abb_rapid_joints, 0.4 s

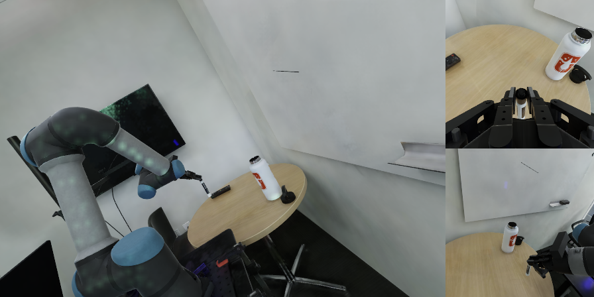R joints -162 -72 122 -171 -124 33, 550 169 283, 58 -41 -71, -46 -88 13, 16. Camera -299 -545 546, 85 49 -18, 35 -79 -50
MoveAbsJ [-162.5,-72.5,121.7,-170.8,-124.1,32.5], vmax, fine, tool0;
g_MoveTo 16.2;

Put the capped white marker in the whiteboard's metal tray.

MoveAbsJ [-165.5,-72.2,121.6,-171.5,-123.5,27.9], vmax, fine, tool0;
g_MoveTo 0.0;
